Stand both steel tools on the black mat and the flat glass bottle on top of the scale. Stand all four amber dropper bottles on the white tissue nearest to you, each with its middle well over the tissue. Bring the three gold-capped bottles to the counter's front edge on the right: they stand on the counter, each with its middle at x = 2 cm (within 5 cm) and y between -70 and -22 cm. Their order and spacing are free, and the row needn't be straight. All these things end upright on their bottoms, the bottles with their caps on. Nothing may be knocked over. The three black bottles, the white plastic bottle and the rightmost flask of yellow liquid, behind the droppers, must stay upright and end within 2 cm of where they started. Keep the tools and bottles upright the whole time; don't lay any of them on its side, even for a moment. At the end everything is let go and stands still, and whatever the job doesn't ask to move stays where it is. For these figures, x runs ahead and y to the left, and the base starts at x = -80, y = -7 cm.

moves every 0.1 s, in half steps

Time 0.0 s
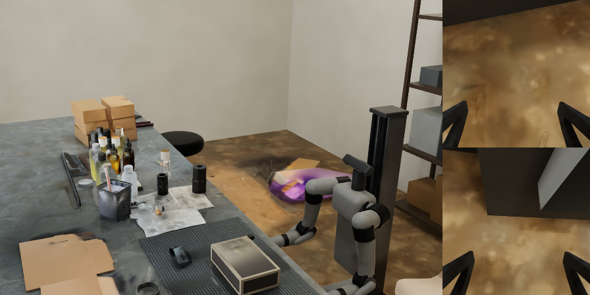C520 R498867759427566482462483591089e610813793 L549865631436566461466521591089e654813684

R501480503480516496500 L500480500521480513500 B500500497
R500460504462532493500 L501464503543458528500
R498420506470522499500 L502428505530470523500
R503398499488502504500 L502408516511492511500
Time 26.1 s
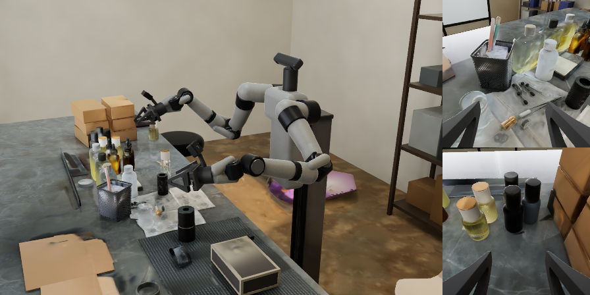C520 R405663764417541461458502591054e514680800 L462658605409522534535500594064e584661633

R470494402505478493500 L474524640497546497500
R470494402504476495500 L478526640495546496500
R473492418503482497500 L483526624497536497500
R478490431504488500500 L484522605497524497500e482520512
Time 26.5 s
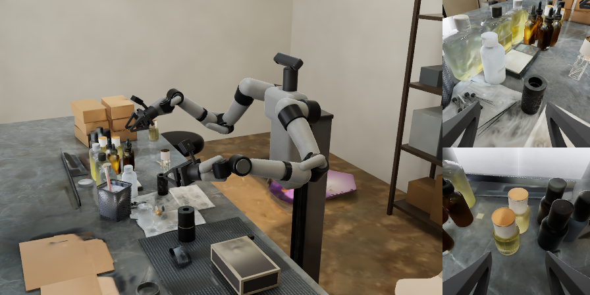C520 R400665746425546452446501584054e506673797 L458665631421526556558500581064e581661633

R483486450502494501500 L487514575498512499500e488522513
R488488461 L493514555500508500500
R492490482 L497510525
R497492492 L499506508
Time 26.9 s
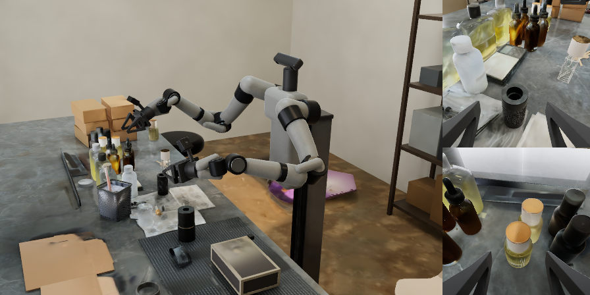C520 R399664740427546450444501583054e503671794 L457667639424526560562501578064e580664635

R498494499
R498494499
R498496499
hold
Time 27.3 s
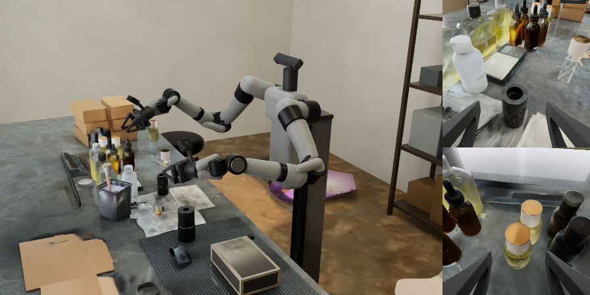C520 R398663740426546450445501583054e502671794 L457667639424526560562501578064e580665635

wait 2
R488508491 L490512509
R478518485 L480524518
R467532474 L467540528
R458536470 L461544527
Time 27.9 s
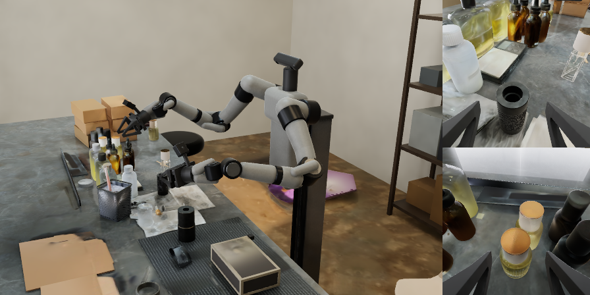C520 R393668737426546452445500584054e501670792 L453674644425527560562501578064e577667637

R462530470 L465536527
R471518475 L470528520
R481508484 L478514511
R488506487 L486508507
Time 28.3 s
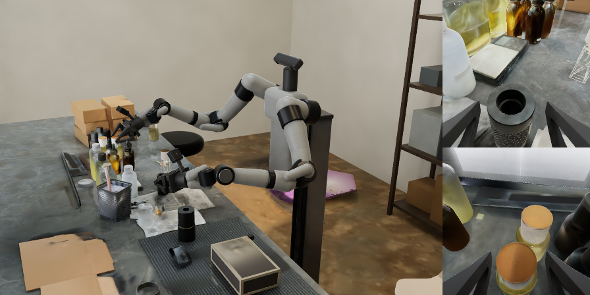C520 R387673733426546451445500584054e498668788 L448680648425527560562500578064e573670639

R495502491500498500467 L493502501502500501460
R500500496500498500467 L496500499502498501460
R501496498500498500480 L499498497500500500473
R501498498500498500488 L499498497500500500487
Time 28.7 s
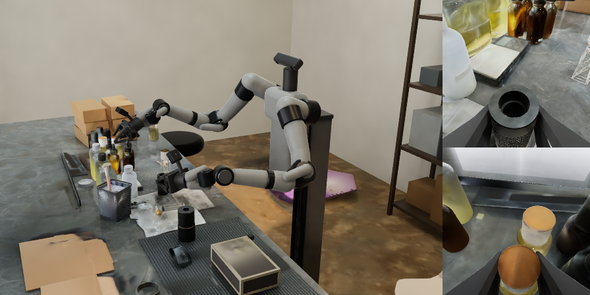C520 R387673732426546451445500584033e498667787 L447680648424526560562500579038e572670640

R501498498500498500488 L500498500500500500487
R501498498500498500488 L500496500500500500487
R500488500 L500488500
R500480500 L500480500
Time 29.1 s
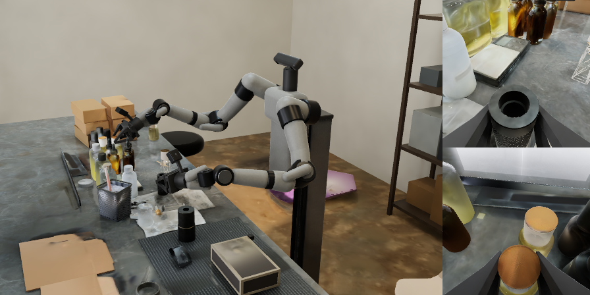C520 R387673732426547451444500583033e498667787 L447680648424527560562500579038e572670640

R500468500 L498468499
R500458500 L499456502
R500464500 L497458501
R497474501 L496464499
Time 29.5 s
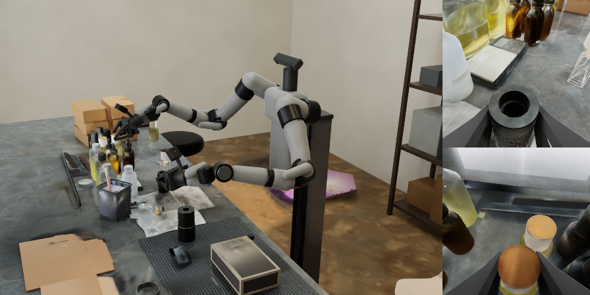C520 R387669731427547451444500583033e497665787 L447678649425528560562498578038e572669639

R499486504 L496472494
R499490504 L497474497
R499490504 L497474497
R499490504 L497476497
